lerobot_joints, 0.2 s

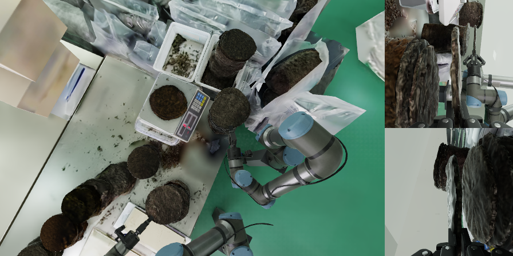R joints -13 -96 -137 -127 40 267, 353 -260 225, 58 -81 -2, -4 -1 -100, 9. L joints -46 -135 -79 -137 60 83, 485 385 170, -24 -96 -13, 1 -14 99, 9. Camera 436 23 1415, 8 -15 -99, -86 -50 0
{"right_j1.pos": -12.8, "right_j2.pos": -96.3, "right_j3.pos": -136.8, "right_j4.pos": -126.9, "right_j5.pos": 39.9, "right_j6.pos": 267.3, "right_grip.pos": 11, "left_j1.pos": -46.0, "left_j2.pos": -134.6, "left_j3.pos": -78.7, "left_j4.pos": -137.3, "left_j5.pos": 60.0, "left_j6.pos": 82.6, "left_grip.pos": 10}

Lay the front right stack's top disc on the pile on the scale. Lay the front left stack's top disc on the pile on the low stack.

{"right_j1.pos": -21.6, "right_j2.pos": -93.9, "right_j3.pos": -132.2, "right_j4.pos": -124.4, "right_j5.pos": 27.6, "right_j6.pos": 258.5, "right_grip.pos": 1, "left_j1.pos": -49.9, "left_j2.pos": -135.1, "left_j3.pos": -74.7, "left_j4.pos": -138.4, "left_j5.pos": 52.6, "left_j6.pos": 80.5, "left_grip.pos": 0}
